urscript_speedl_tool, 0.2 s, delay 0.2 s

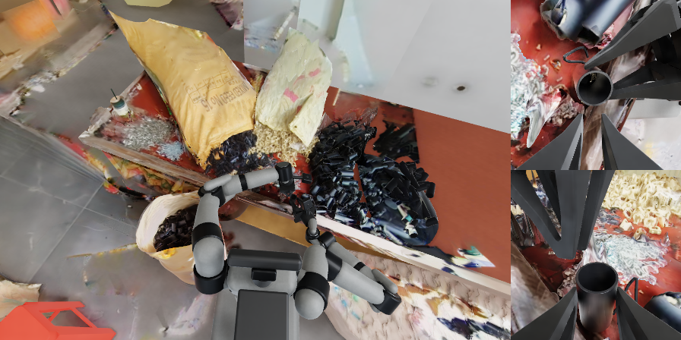R 199 1131 546, -44 20 88, 89 0 45, 31. L 168 1095 565, 21 96 -19, 0 -19 -98, 15. Camera 1174, 1 85 53, 100 -1 0

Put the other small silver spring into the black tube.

speedl(in_tool([0.000, 0.000, 0.000, 0.00, 0.00, 0.00]), a=5) # right
rq_move(184) # right
speedl(in_tool([-0.088, -0.098, 0.033, 0.31, -0.19, -0.62]), a=5) # left
rq_move(212) # left
